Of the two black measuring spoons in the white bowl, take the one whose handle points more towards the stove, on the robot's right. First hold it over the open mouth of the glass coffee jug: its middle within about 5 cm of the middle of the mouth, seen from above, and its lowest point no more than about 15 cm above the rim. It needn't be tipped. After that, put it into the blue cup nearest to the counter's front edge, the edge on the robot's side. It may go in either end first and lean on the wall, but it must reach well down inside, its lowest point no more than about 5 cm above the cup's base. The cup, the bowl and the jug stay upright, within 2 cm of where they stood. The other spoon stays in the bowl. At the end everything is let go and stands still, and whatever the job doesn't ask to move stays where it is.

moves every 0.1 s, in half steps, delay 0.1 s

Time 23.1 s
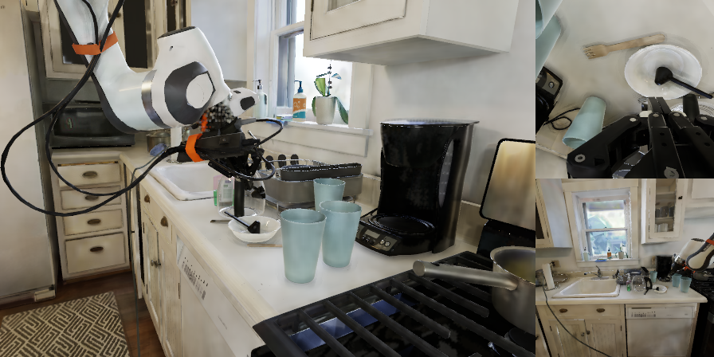C513 R492548444533586539407521532004e421429342

R475376589486490511496
R479410580488492511496
R482434581486494511496
R484450585488494511496
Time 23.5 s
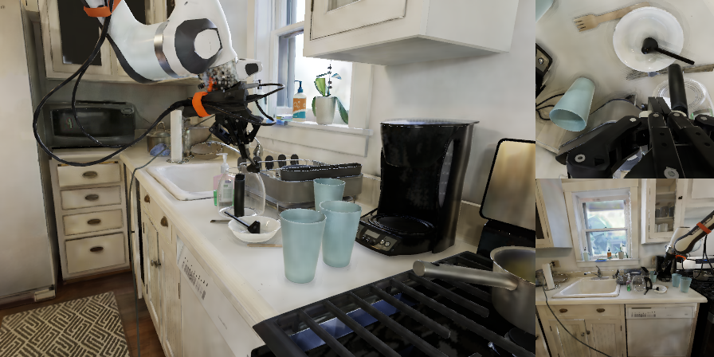C513 R489532456527590533405518527004e420429341

R483466597488496513496
R482476606491496514496
R480482612489496515496
R478484616489496515496
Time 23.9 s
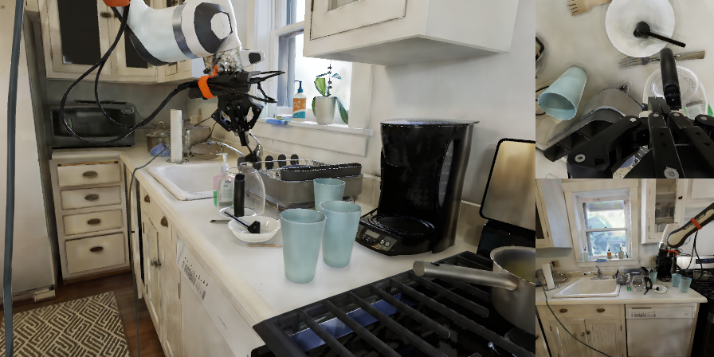C513 R488527467523593527404516524004e428431346

R479484620489496515496
R478482616491496514496
R482486593492498512496
R483488581494498509496
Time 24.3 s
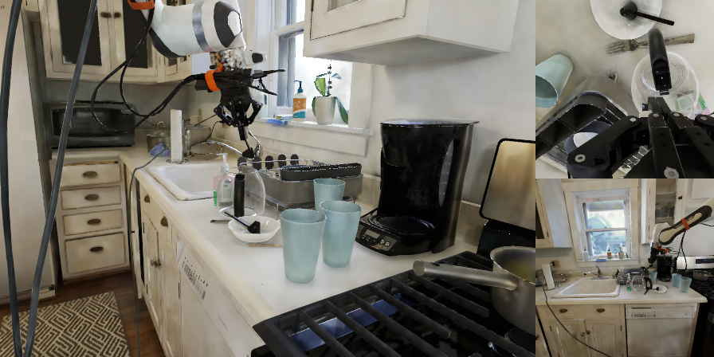C513 R486525481518596522403513522004e440437354

R485488570493498507496
R486486562493498505496
R485486556495498505496
R485486550495498505496
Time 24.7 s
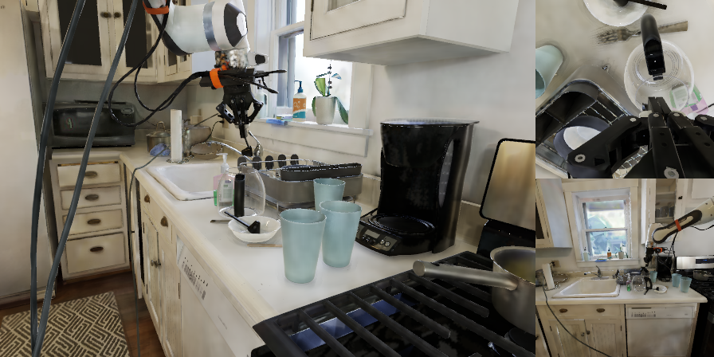C513 R485525489514597519403510521004e446443361

R484488542
R485488538
R484488534496498503496
R484488532
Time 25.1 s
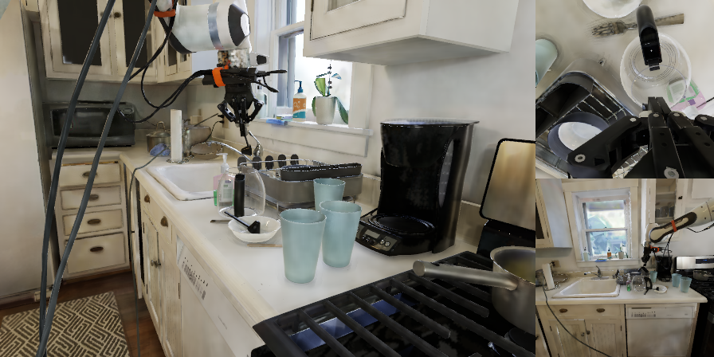C513 R485524493512598518403508521004e449447366

R484488532
R485488525
R484490520
R484490513
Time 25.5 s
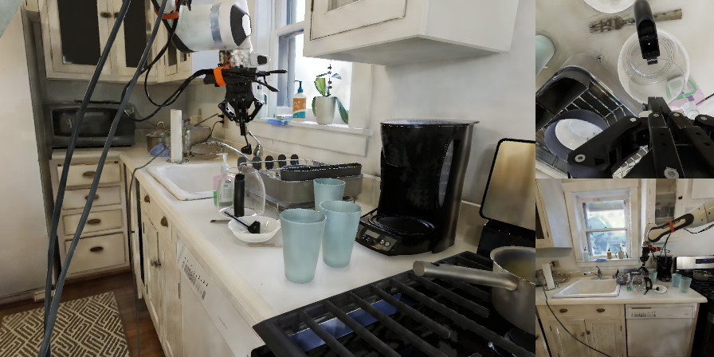C513 R485524496511598517402508521004e450449368

R486490511
R485488509
R484488509
R485490507
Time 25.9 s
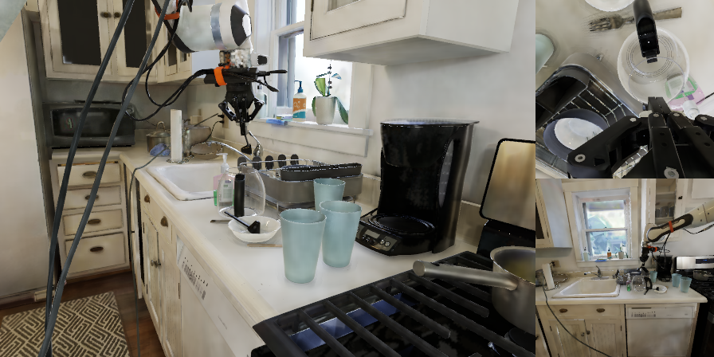C513 R484524497511598517402508521004e450450369

R489494504
R496498501
hold
hold
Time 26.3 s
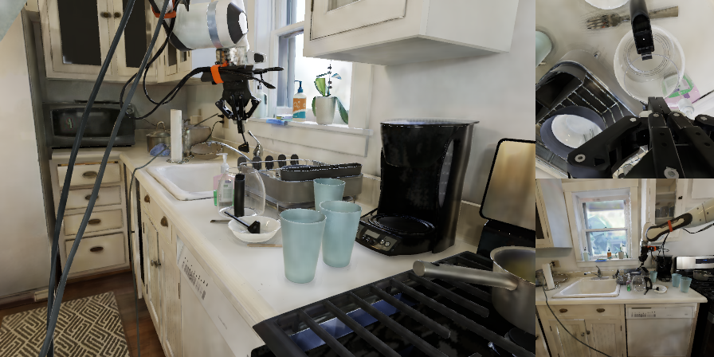C513 R483523498512598517402508520004e448450370

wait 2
R496500499
R496500499
R496500499
R496500499
hold
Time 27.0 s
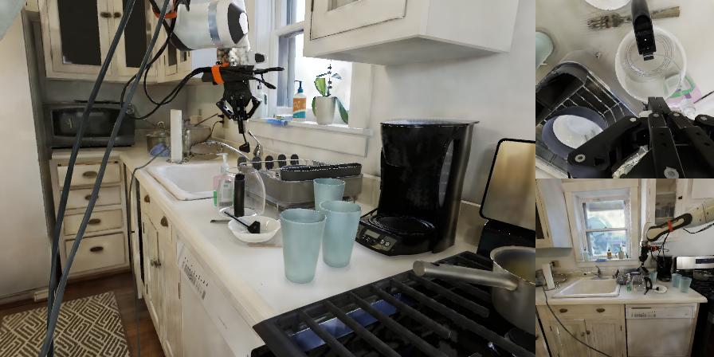C513 R483523498512598517402508520004e449450370

hold
hold
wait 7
R510498469494498501497
R521496443488498502497
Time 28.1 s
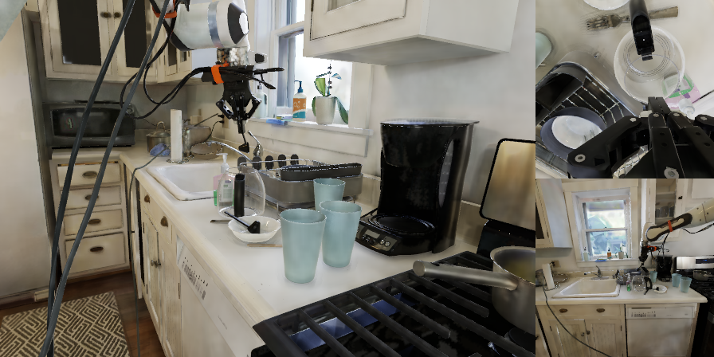C513 R483523498511598517402508520004e449450370

R532496416484500503497
R527492429486500503497
R526492424486500503497
R522492418484498503497
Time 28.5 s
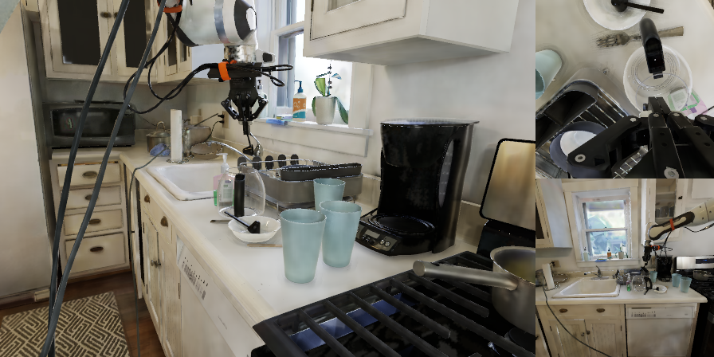C513 R487523489509599511402507520004e449448367

R526494405482498504497
R520494425488498500497
R521492422488498500497
R522492416486498501497
